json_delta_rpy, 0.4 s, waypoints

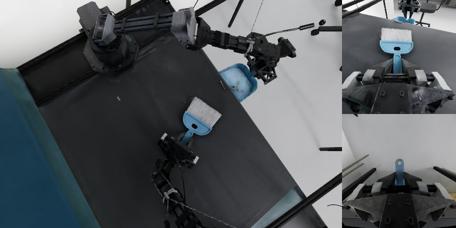R -482 -84 -49, -12 -1 -99, 0 100 -1, 22. L -72 -2 12, -80 -33 -51, -37 93 -1, 24. Camera 11 9 792, -10 -15 -98, -85 53 0

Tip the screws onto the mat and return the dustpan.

{"right": {"position": {"x": 7.0, "y": 8.7, "z": 6.2}, "rotation": {"roll": -0.2, "pitch": 0.1, "yaw": -1.1}, "grip": 0.00}, "left": {"position": {"x": 3.0, "y": -6.8, "z": 21.8}, "rotation": {"roll": 2.8, "pitch": -5.5, "yaw": -1.0}, "grip": 0.00}}
